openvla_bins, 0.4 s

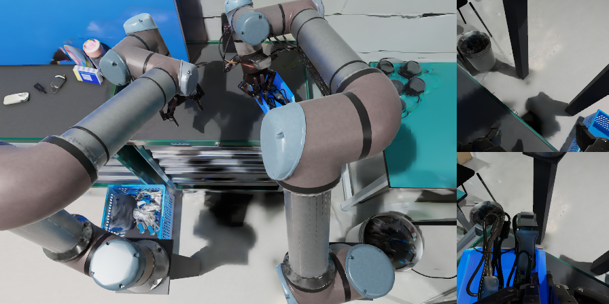R 113 -176 955, 28 75 60, -88 45 -14, 10. L -126 -111 913, 32 68 66, -80 57 -20, 87. Camera 954, -5 -38 -92

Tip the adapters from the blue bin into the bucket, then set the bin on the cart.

142 135 122 129 131 136 0 128 128 128 128 128 128 255
